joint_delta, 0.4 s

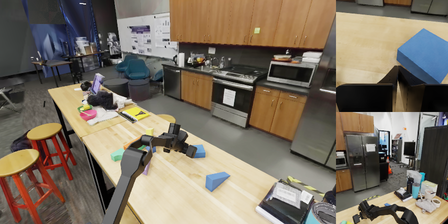R joints 7 142 107 -4 13 10, 645 42 40, 77 -12 -62, -16 -99 0, 0. Camera -104 -313 665, 77 48 -43, 52 -86 -3

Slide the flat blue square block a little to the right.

R494538527512499500500
